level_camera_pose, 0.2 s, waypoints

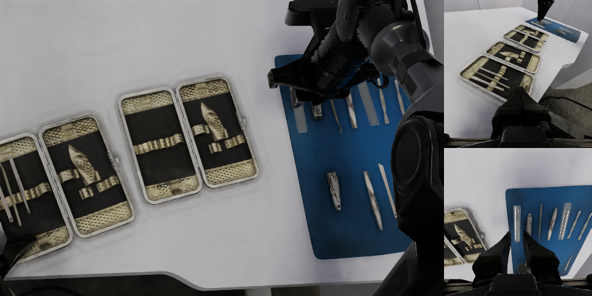R 303 810 385, 1 100 -1, 99 -1 15, 23. L -53 834 166, 60 60 53, 72 -11 -68, 0. Camera 851, 21 92 34, 97 -22 0
R576703346501600499599499515023 L487708292560560553572489432000

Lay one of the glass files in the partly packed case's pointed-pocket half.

R576702347500600501599500514024 L486711291557563552573489433000
